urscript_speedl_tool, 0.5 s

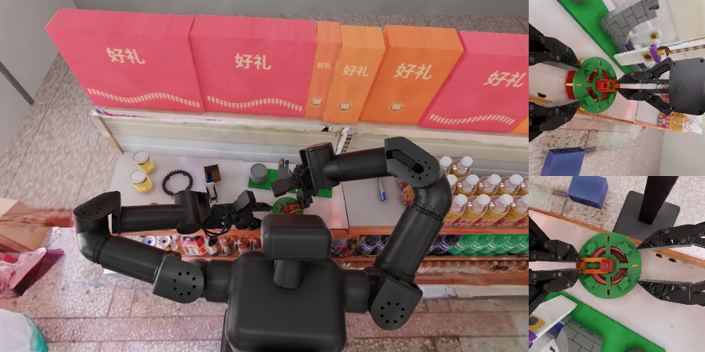R 152 1037 518, 2 100 1, -33 0 94, 9. L 37 1052 477, 77 58 28, 33 1 -94, 50. Camera 1088, 1 85 53, 100 -1 0

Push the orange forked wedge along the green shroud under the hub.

speedl(in_tool([0.014, -0.001, 0.000, 0.00, 0.00, 0.00]), a=5) # right
rq_move(255) # right
speedl(in_tool([0.000, 0.000, 0.000, 0.00, 0.00, 0.00]), a=5) # left
rq_move(130) # left
